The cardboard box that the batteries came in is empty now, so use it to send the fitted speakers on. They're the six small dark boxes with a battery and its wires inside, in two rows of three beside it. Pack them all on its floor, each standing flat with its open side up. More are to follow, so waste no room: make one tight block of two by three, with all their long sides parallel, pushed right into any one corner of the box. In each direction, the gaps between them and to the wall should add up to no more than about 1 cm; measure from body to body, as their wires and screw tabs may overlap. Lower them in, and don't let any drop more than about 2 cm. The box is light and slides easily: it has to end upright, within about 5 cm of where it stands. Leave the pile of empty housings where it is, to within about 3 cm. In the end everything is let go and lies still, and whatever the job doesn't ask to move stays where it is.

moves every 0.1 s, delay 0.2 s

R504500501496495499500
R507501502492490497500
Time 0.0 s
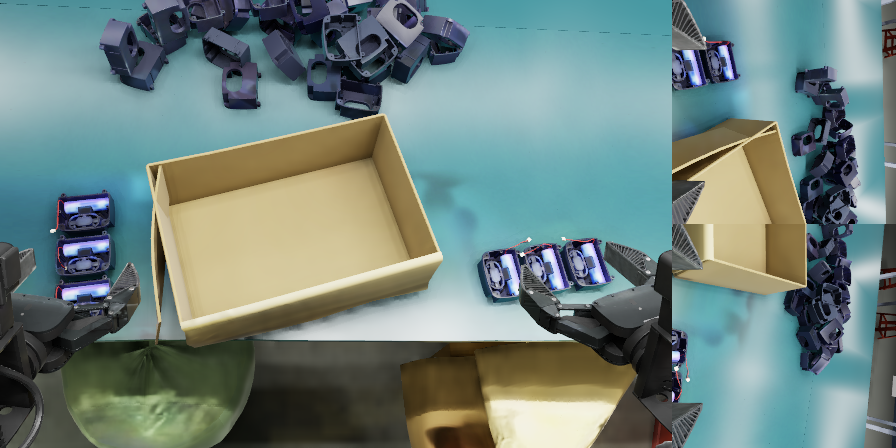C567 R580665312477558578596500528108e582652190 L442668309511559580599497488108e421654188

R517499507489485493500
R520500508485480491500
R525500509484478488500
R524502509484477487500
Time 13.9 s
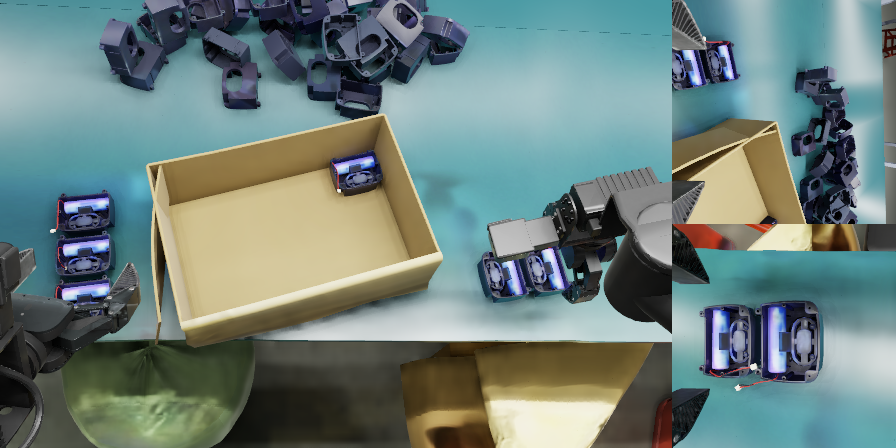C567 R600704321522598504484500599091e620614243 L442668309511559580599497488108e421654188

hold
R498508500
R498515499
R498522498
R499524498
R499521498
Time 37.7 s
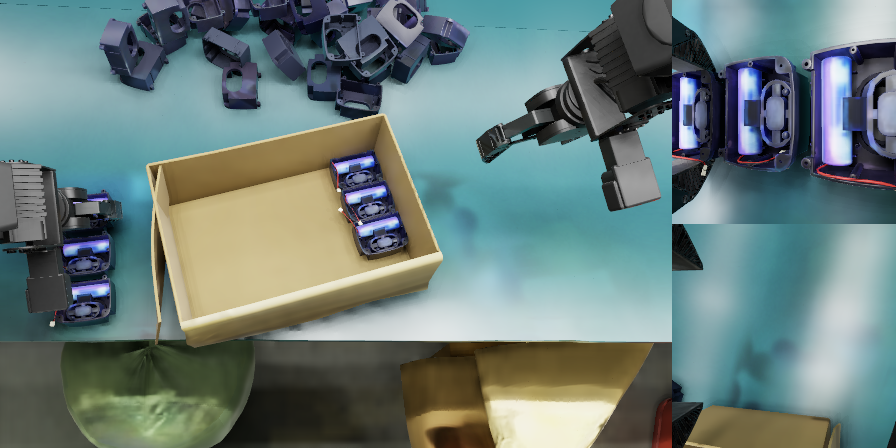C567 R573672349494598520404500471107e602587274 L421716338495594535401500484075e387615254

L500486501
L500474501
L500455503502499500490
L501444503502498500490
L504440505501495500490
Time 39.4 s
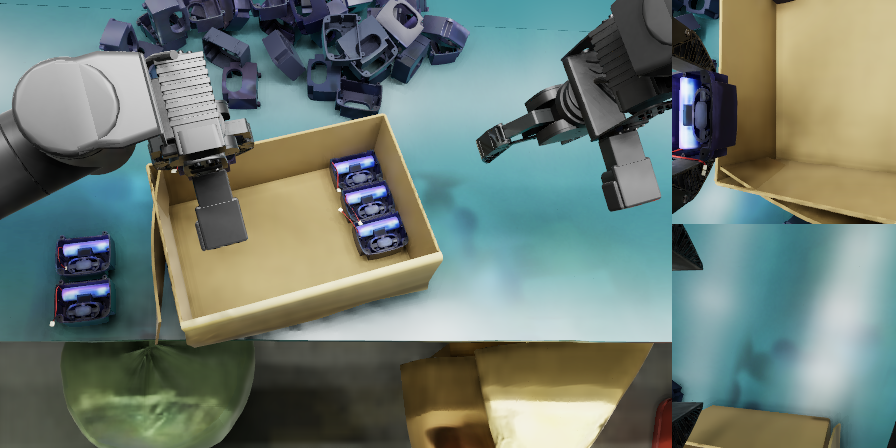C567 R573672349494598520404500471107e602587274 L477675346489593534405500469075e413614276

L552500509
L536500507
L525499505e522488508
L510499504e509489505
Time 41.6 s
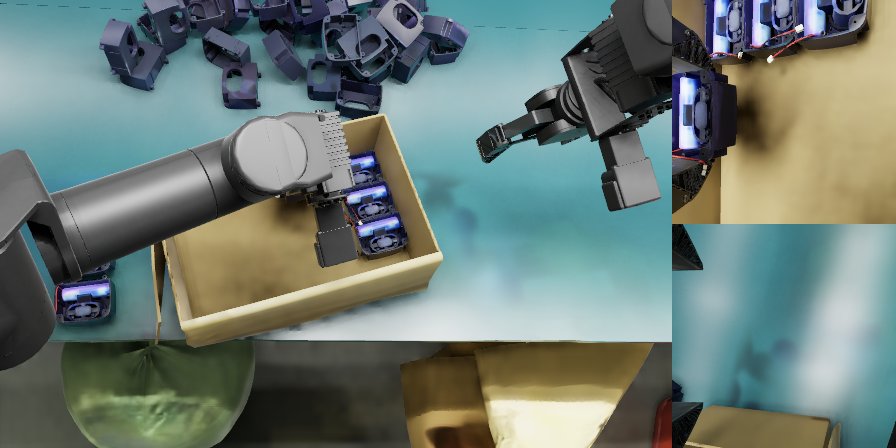C567 R573672349494598520404500471107e602587274 L502708351490593535405501469075e442622281

L498516502
L497509505
L498504504500500500514
L499501502500500500510
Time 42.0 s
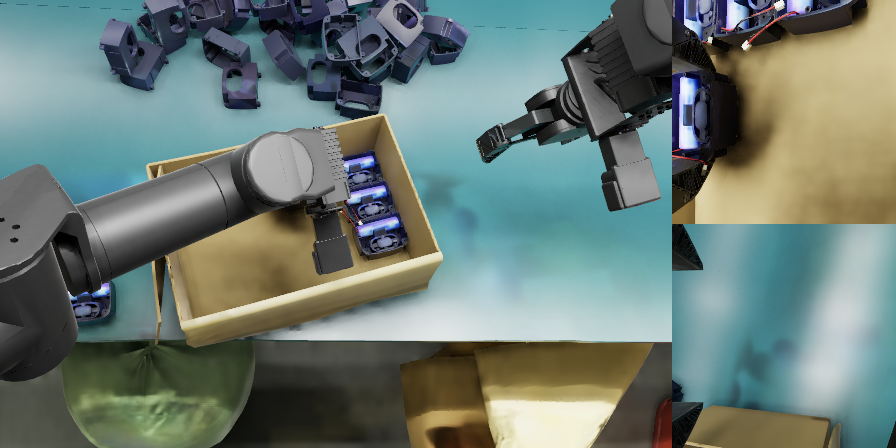C567 R573672349494598520404500471107e602587274 L501714352490593534405501469075e445623280

L501496500501502496507
L501492499502503492500
L501492499504504488500
L504496497504506486500
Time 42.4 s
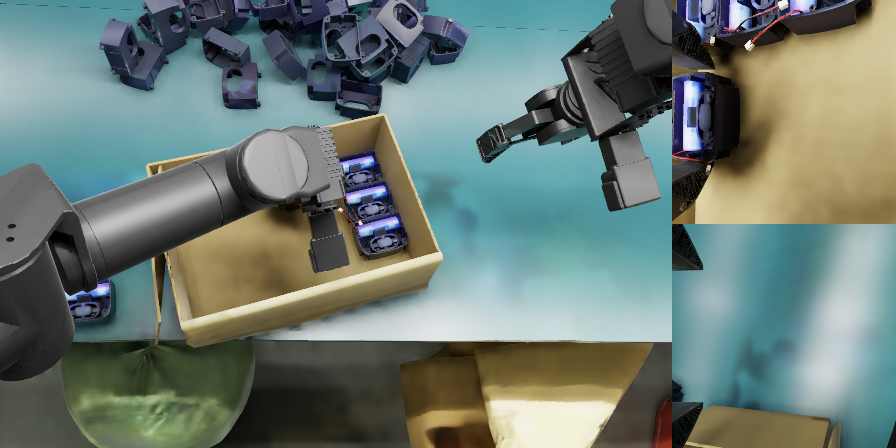C567 R573672349494598520404500471107e602587274 L501712353498593537404509473083e440624279

L510502499502504491512
L516506504500501498512
L524505505500500500514
L524504506500500500508
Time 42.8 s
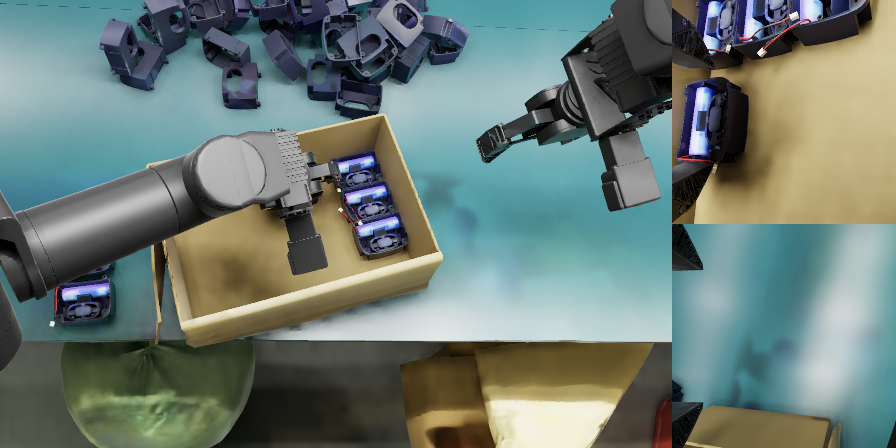C567 R573672349494598520404500471107e602587274 L505712354509591540405520477091e436624279

L515502506
L509500503
L500499500
L496498498
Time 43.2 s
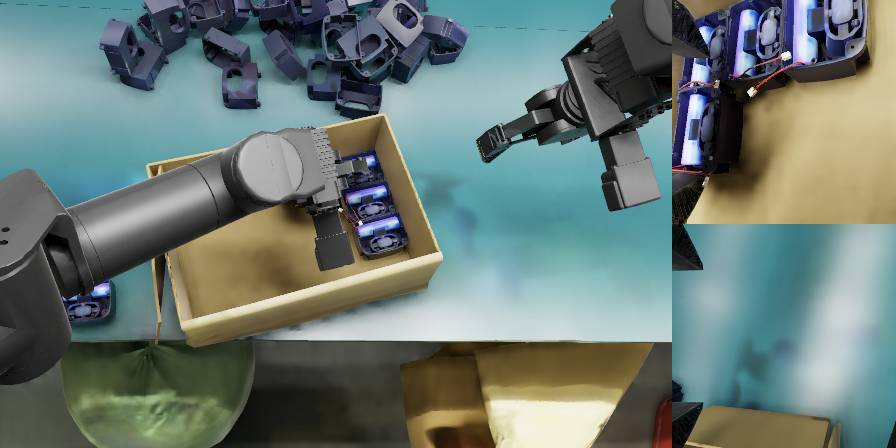C567 R573672349494598520404500471107e602587274 L511713356509591540405519476100e443624279

L496499498
hold
Le500496502
Le500496502
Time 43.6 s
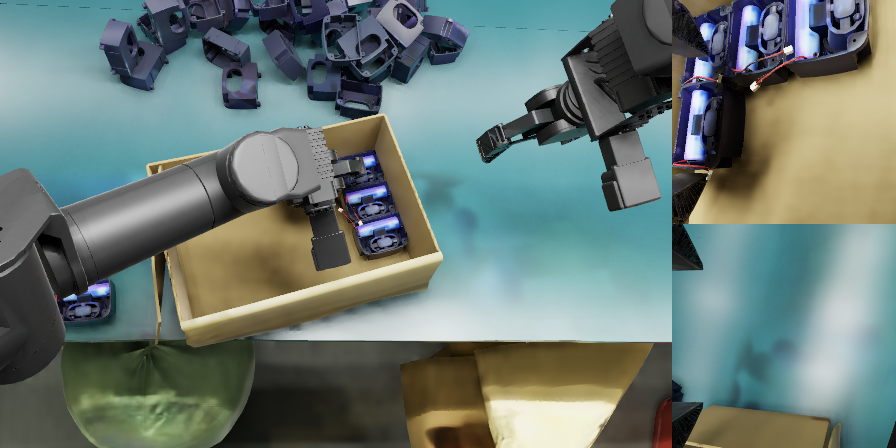C567 R573672349494598520404500471107e602587274 L510712356509591540405520477100e442624279

hold
hold
hold
hold
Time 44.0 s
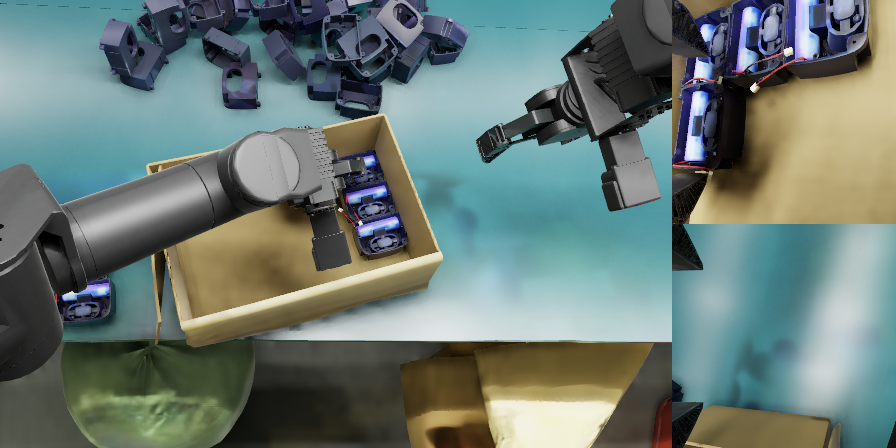C567 R573672349494598520404500471107e602587274 L510712356509591540405520477100e442623280

hold
hold
hold
hold
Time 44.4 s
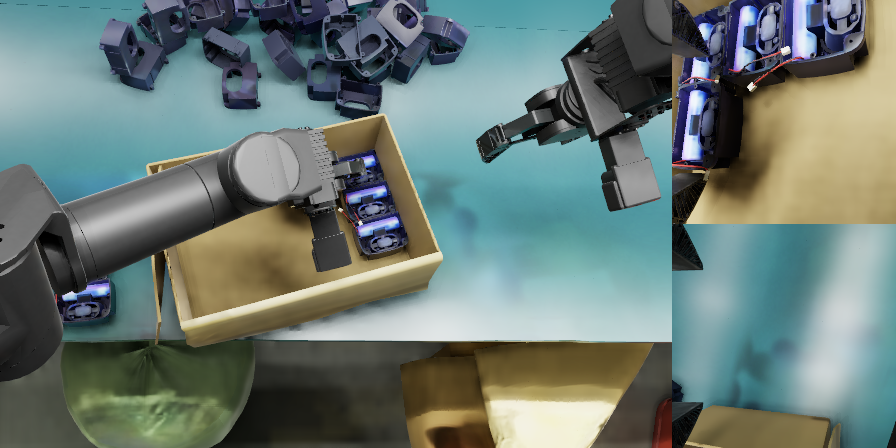C567 R573672349494598520404500471107e602587274 L510713355509591540405519477100e441623280

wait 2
L499488496
L498477491
L489459487498501501500
L481448483496502502500
L470441487496503503500
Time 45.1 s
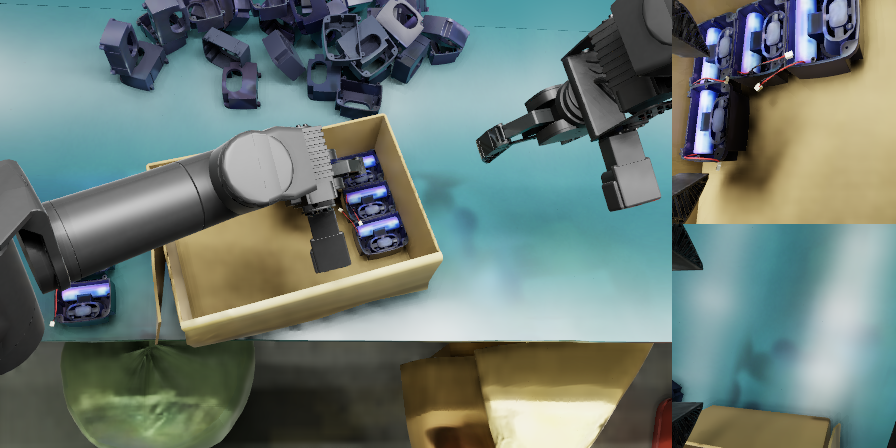C567 R573672349494598520404500471107e602587274 L506702350507593537404517477100e433619280

L464443487495504504500
L454451487495503504500
L449459485495503504500
L441475482496502504500
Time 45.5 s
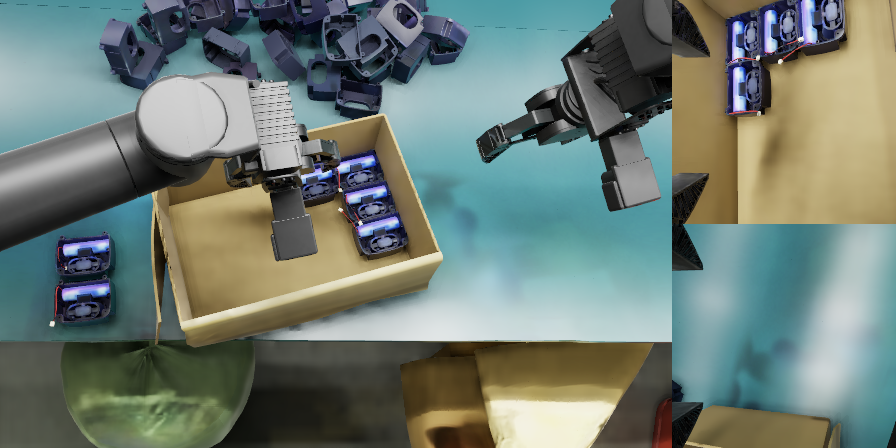C567 R573672349494598520404500471107e602587274 L492683344504595530403510479100e418612280

L438485481498502502500
L435495478498501502500
L436497477498501502500
L437499476498501502494
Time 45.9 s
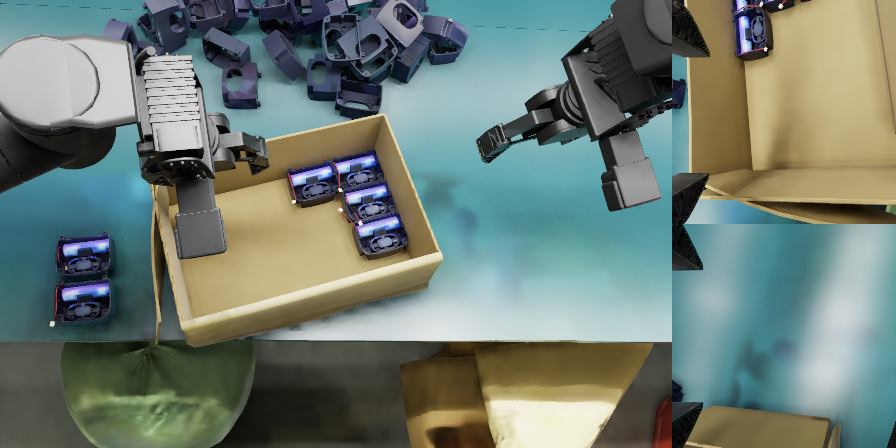C567 R573672349494598520404500471107e602587274 L464676335500597524402504482100e398605270

L436500477498501502494
L437506477497501502493
L438512478497501502500
L450531482
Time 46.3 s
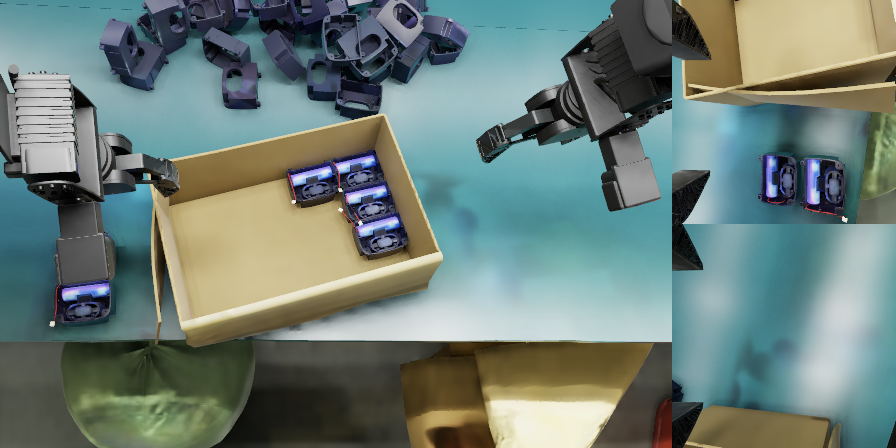C567 R573672349494598520404500471107e602587274 L441677327498598522401502483094e385602259

L462547485
L478555486
L488553491e504521496
L496540494e506519500
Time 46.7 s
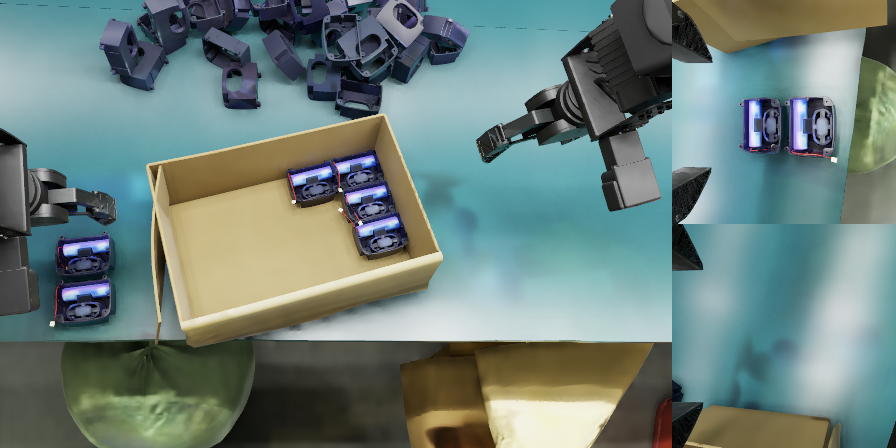C567 R573672349494598520404500471107e602587274 L425692323497598522401501484092e379603250

L498528495
L499513499
L499506499
L500502499
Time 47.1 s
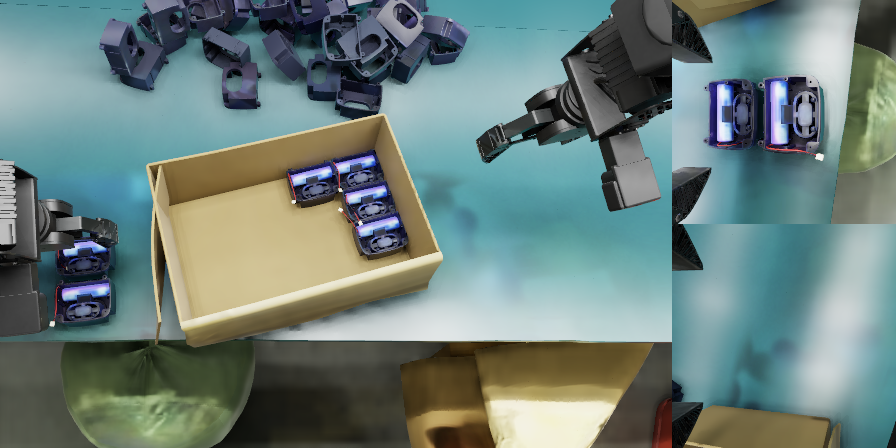C567 R573672349494598520404500471107e602587274 L424703321497598521401500484092e380608249

L499502499
L500502499
L500502499
hold
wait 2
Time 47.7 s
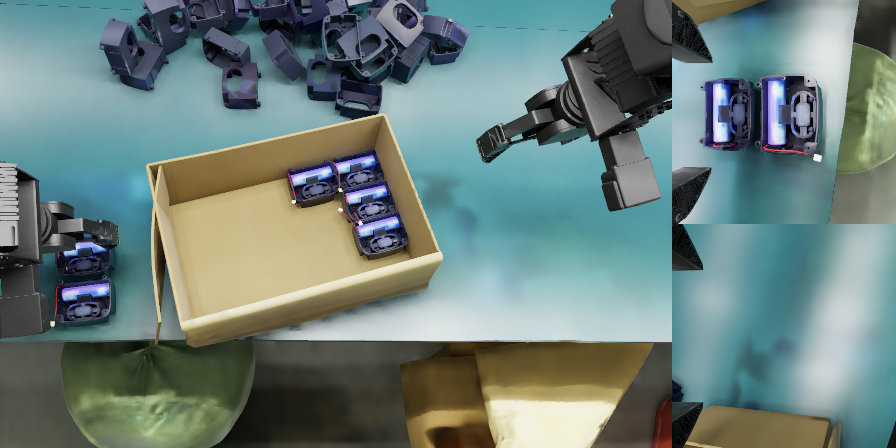C567 R573672349494598520404500471107e602587274 L424704321497598520401500484092e381609250

hold
L500508500
L501515500
L502521499
L501523499
L500520498
L500516498
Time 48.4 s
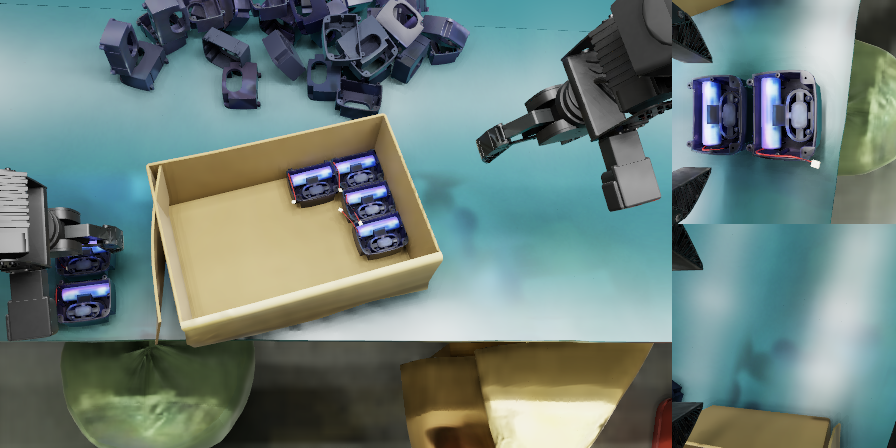C567 R573672349494598520404500471107e602587274 L424712321497598521401500484092e382611251

L501508500500499500488
L501503499500499500488
L500500499500500500460
L501500499500500500460
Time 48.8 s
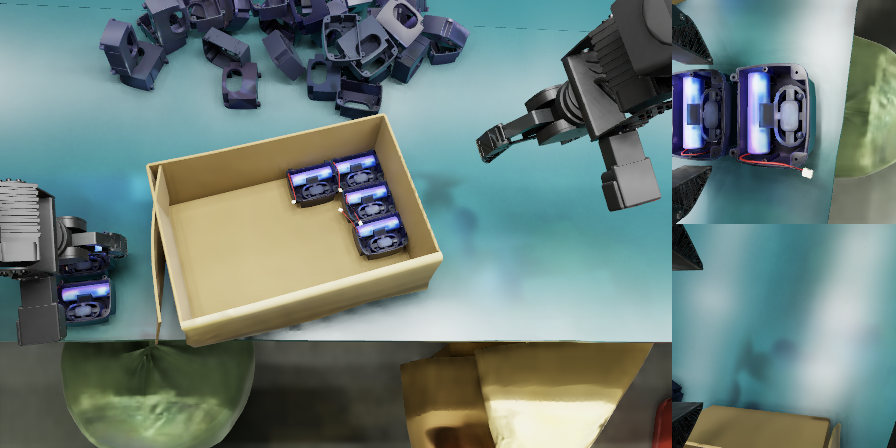C567 R573672349494598520404500471107e602587274 L424715321496598521401500483080e383613251

L500500500500500500465
L501500500500500500466
L501500500500500500466
hold
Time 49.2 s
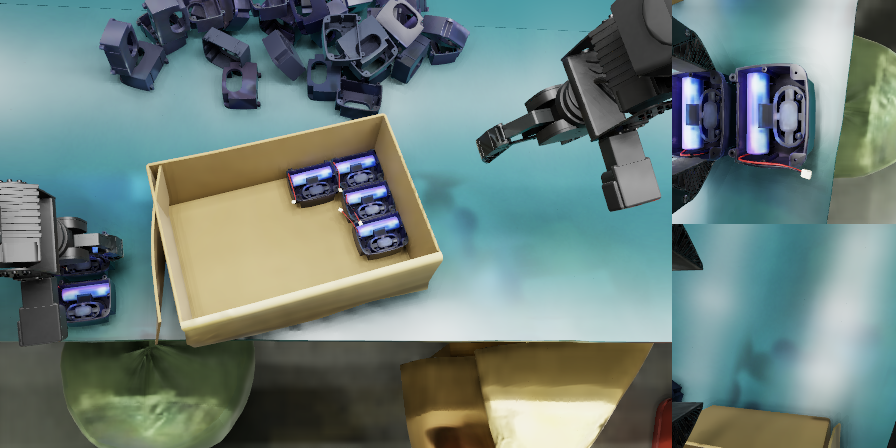C567 R573672349494598520404500471107e602587274 L424715321496598521401500483075e383612251

L500487500
L500474500
L501455504501499500490
L502444505501498500490
L506444507502496499490
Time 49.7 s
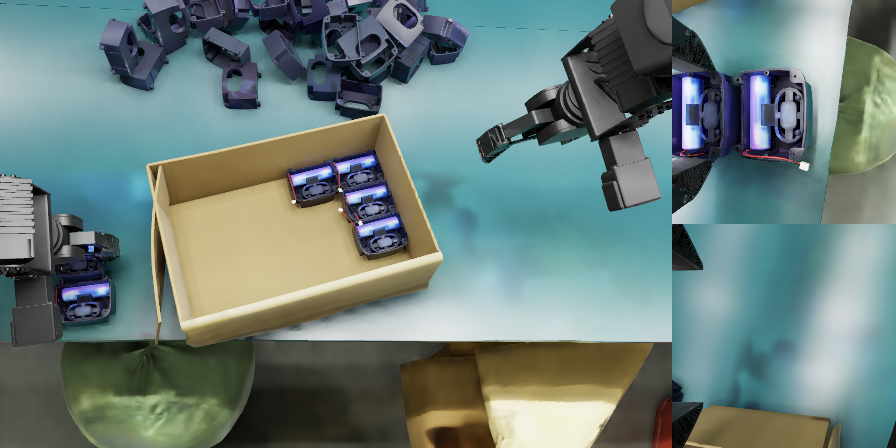C567 R573672349494598520404500471107e602587274 L424707320496598519402499482075e381609250

L508448508502494499490
L523448509501493500490
L536445512501492500490
L556459516502496499490
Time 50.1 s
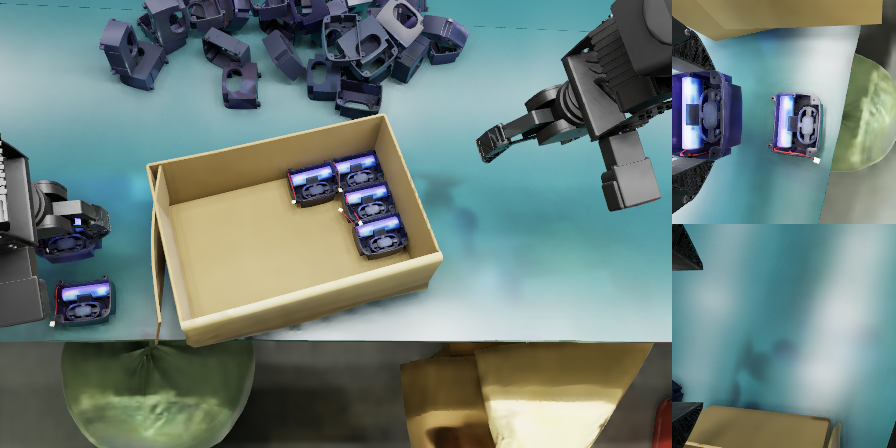C567 R573672349494598520404500471107e602587274 L428686321494598518404499473075e381605251

L564475517
L572489515e538518539
L571496515e544517539
L571500514
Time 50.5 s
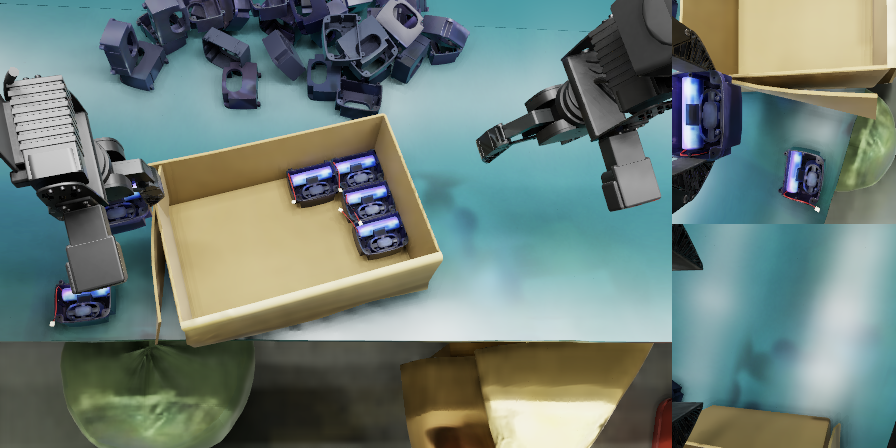C567 R573672349494598520404500471107e602587274 L452674326493598519405499470075e391607263

L569501514
L569499515
L569499515
L562499514e554489525
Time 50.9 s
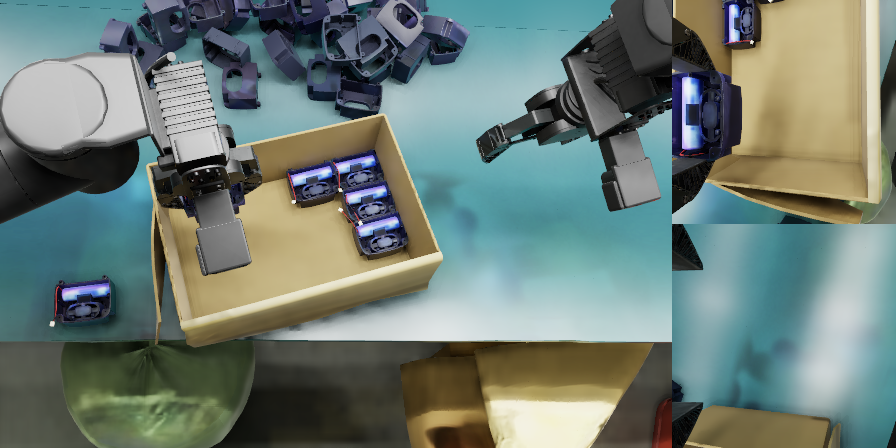C567 R573672349494598520404500471107e602587274 L481675331494598519405500470075e411611276

L553499513e548485520
L535498512
L525498508
L511499505
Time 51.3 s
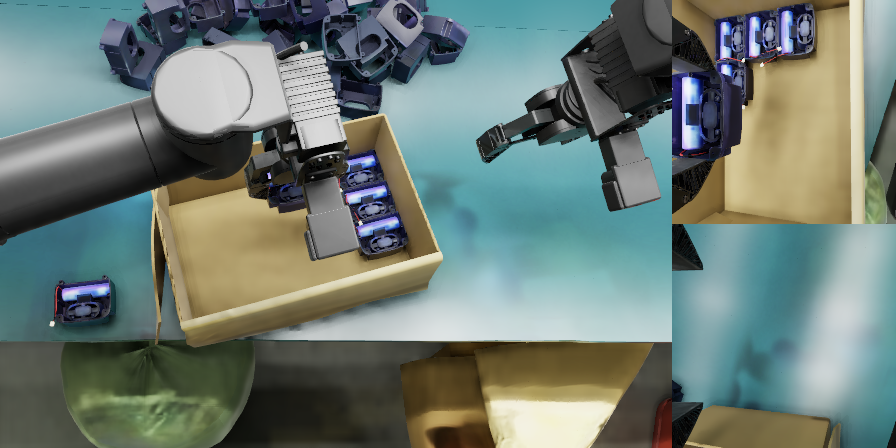C567 R573672349494598520404500471107e602587274 L503675335494598519404500470075e429609284

L504498503e503493503
L499499502e499494502
L498498503
L499498502
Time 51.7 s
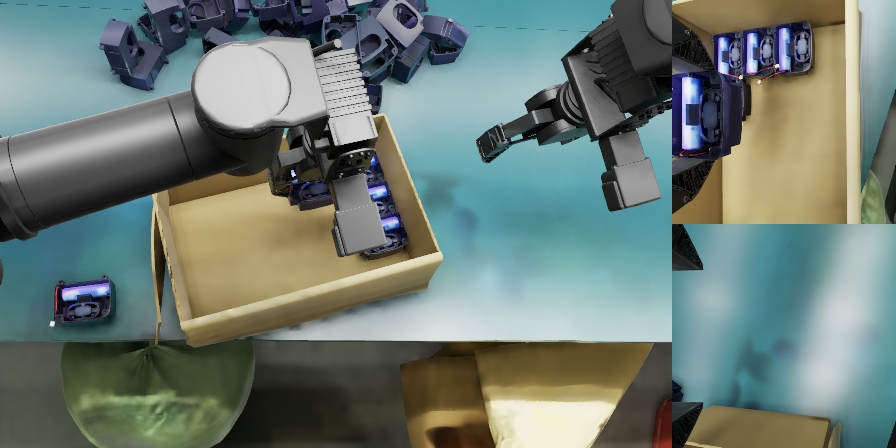C567 R573672349494598520404500471107e602587274 L506675336494598519405500470075e434608286

L500498501
L500498501
hold
hold
hold
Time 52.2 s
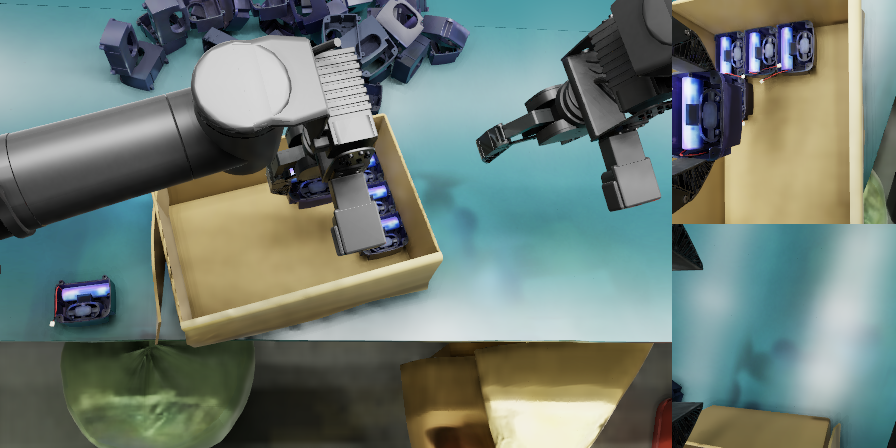C567 R573672349494598520404500471107e602587274 L506675337494598520405500470075e434608285

hold
L500512500
L500523500
L500546498
L501560497
L499561494
L499554495498499501490
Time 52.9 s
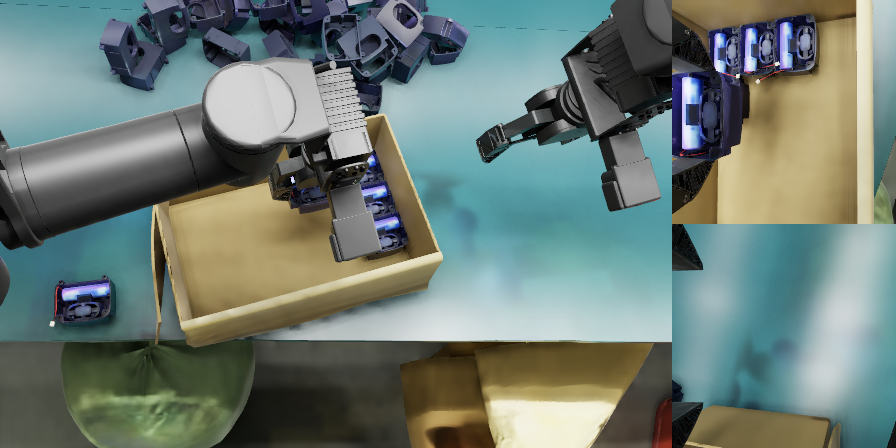C567 R573672349494598520404500471107e602587274 L506692338495598520405501470075e436613284

L499545496
L499541496
L499531498
L498523499
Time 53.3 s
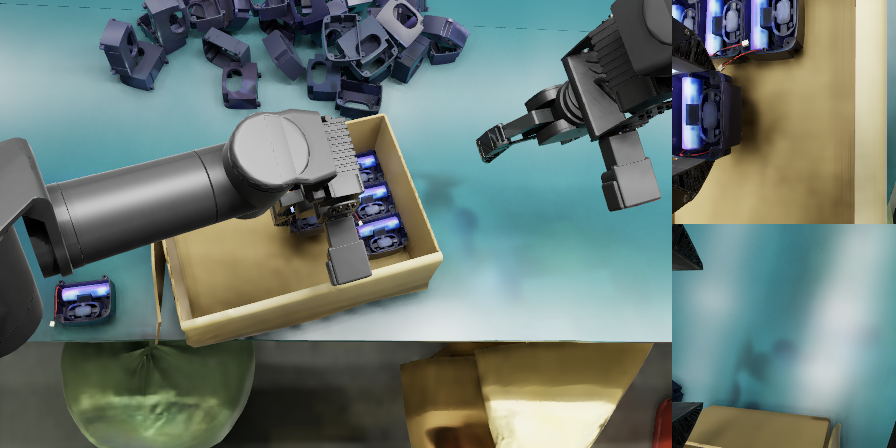C567 R573672349494598520404500471107e602587274 L506707338494598520405501469075e440619282

L497513504
L496508506
L498504504500500500514
L500502502500500500510
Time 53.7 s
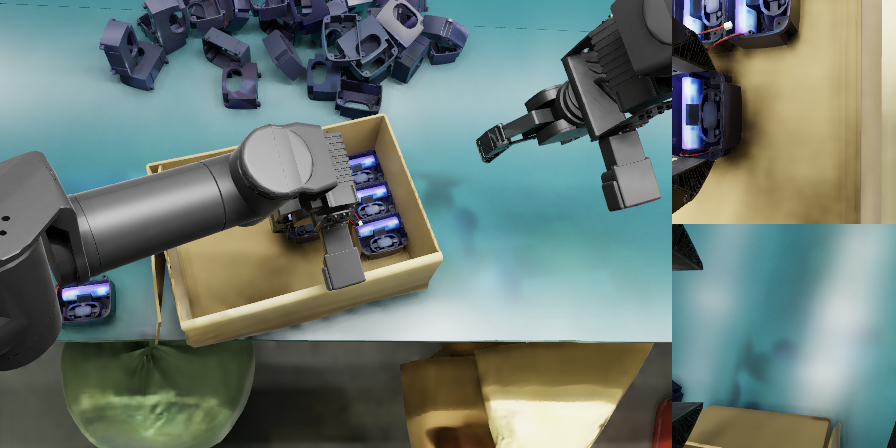C567 R573672349494598520404500471107e602587274 L505713339494598519405500469075e443621281

L501498500501501496508
L501494499503503491500
L501494499504503487500
L503497497504503485500
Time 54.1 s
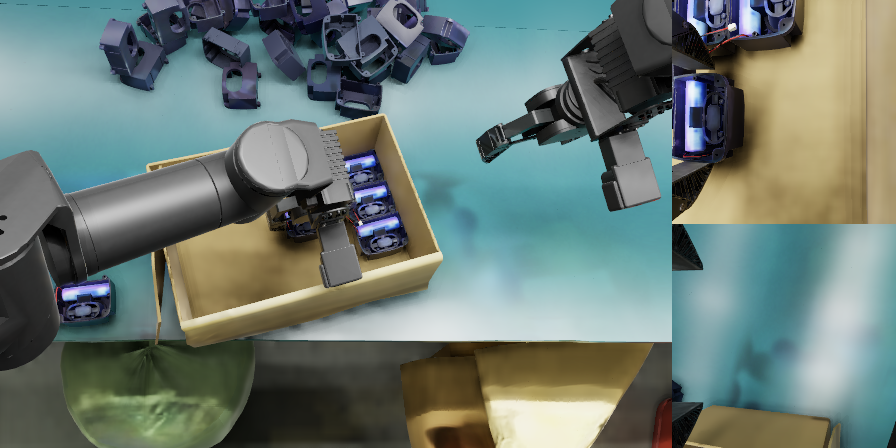C567 R573672349494598520404500471107e602587274 L506712340500598522405507471083e440621281

L510503499502502491512
L516507502500501498512
L524506504500501500514
L522505505500500500508
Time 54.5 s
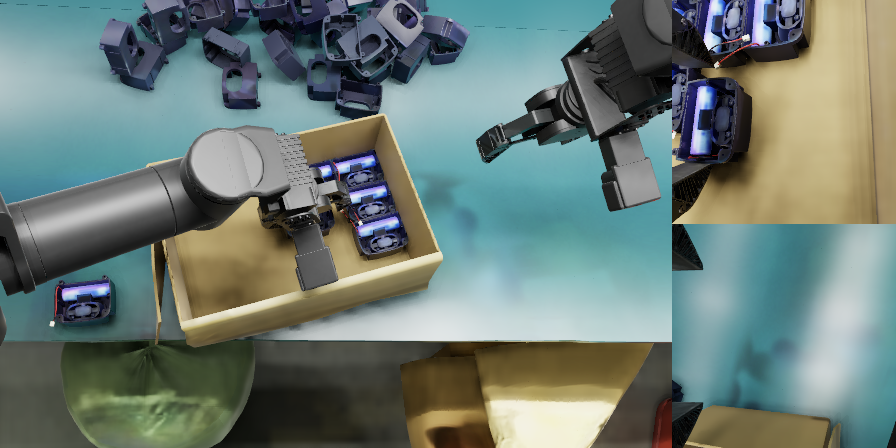C567 R573672349494598520404500471107e602587274 L509711341514596525406520473091e433622280

L515504504
L510502501
L500501499
L496499497
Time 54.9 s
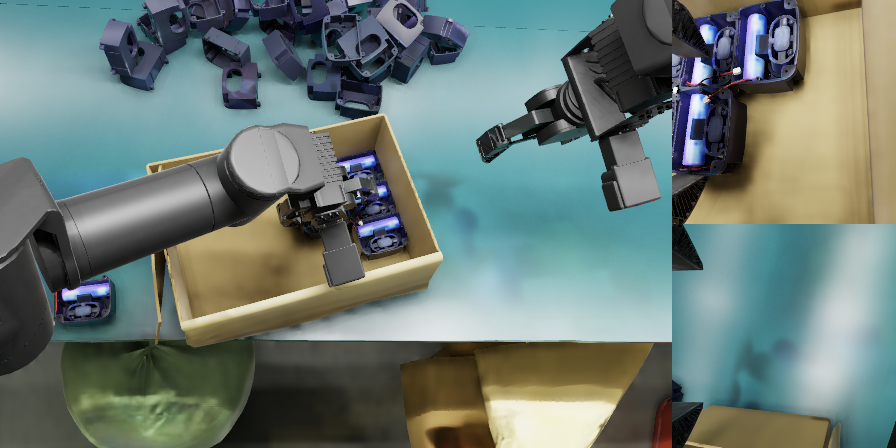C567 R573672349494598520404500471107e602587274 L515713343513596525406520473100e440622280

L496500497
L498501499
hold
hold
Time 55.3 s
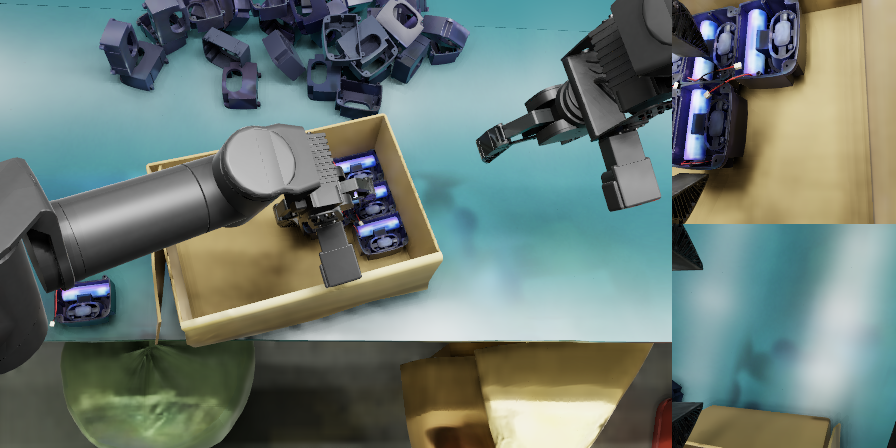C567 R573672349494598520404500471107e602587274 L514712342514596525406520473100e438622280

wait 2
L499489496
L497477493
L488458490500501501500
L479446487499502503500
L469441487499504505500
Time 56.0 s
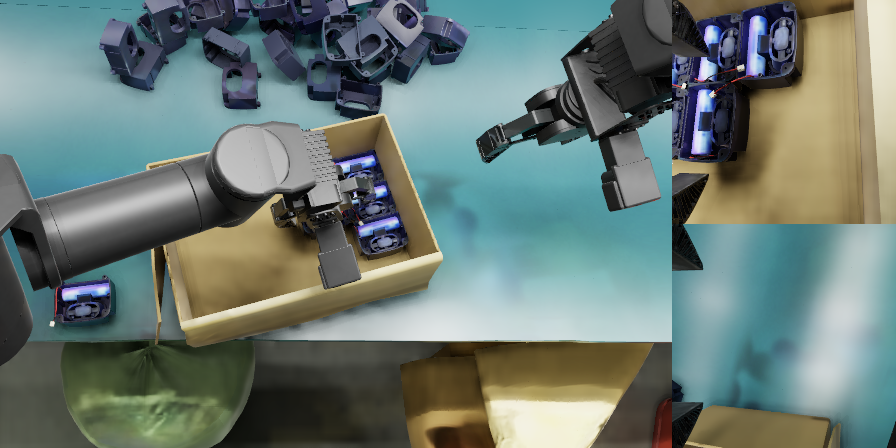C567 R573672349494598520404500471107e602587274 L510702338511597524405518474100e431618281

L464443486500504506500
L454453483500504505500
L449461480500504505500
L441476477500503504500
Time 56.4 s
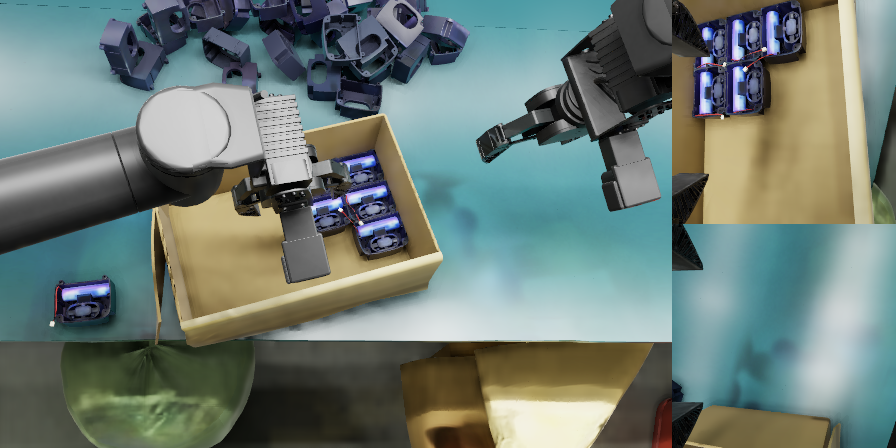C567 R573672349494598520404500471107e602587274 L496683332506597522403511478100e416611279

L441486475500502503500
L436496473499501503495
L438498473499502502495
L437500472499501502495
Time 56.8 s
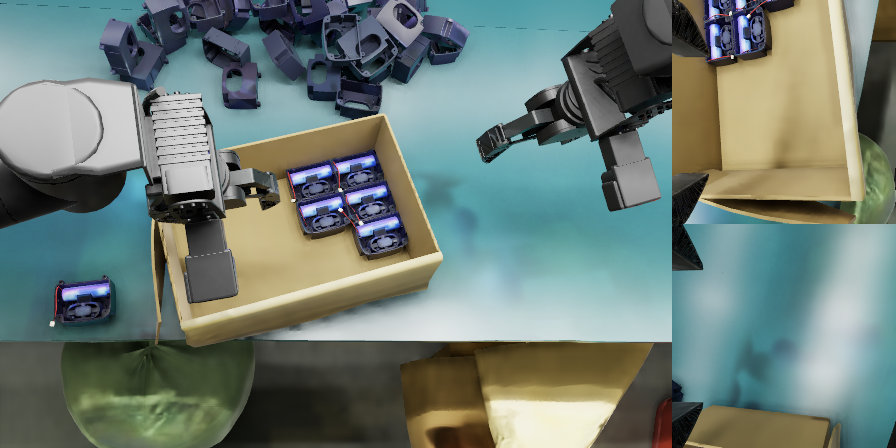C567 R573672349494598520404500471107e602587274 L471676323501598521402505481099e397605269

L437500472499501502500
L438506472499501503500
L438512473500501503500
L450532476
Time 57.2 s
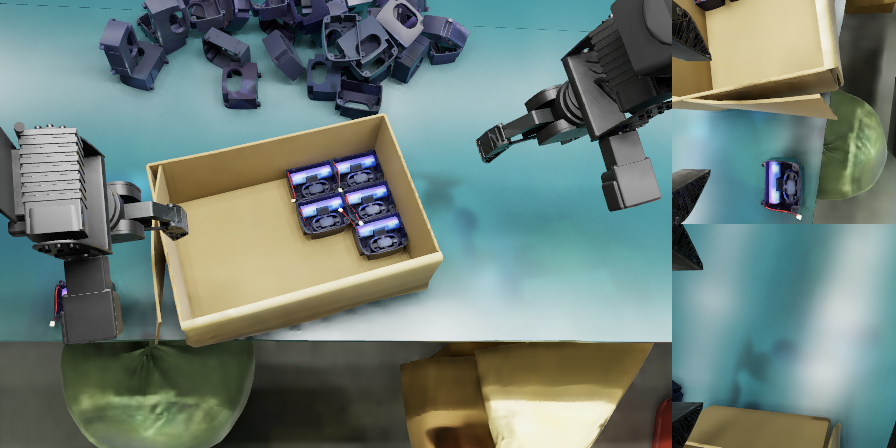C567 R573672349494598520404500471107e602587274 L445676313498598521401502483095e381601252

L460548480
L476554483
L484552488
L492540492e503517499
